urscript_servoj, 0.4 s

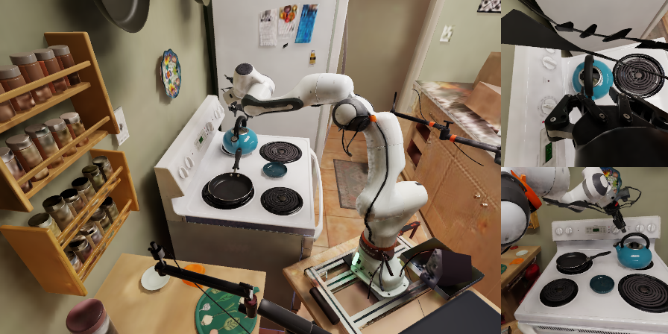R joints -6 30 39 -75 -46 120 -96, 765 233 241, 50 -17 -85, -62 -75 -22, 62. Camera -442 732 847, 74 -34 -58, -41 -91 0
servoj([-0.1029, 0.5213, 0.6737, -1.3157, -0.8025, 2.0949, -1.6835])
rq_move(79)

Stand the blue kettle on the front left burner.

servoj([-0.0628, 0.6223, 0.6465, -1.1727, -0.8284, 2.0924, -1.7121])
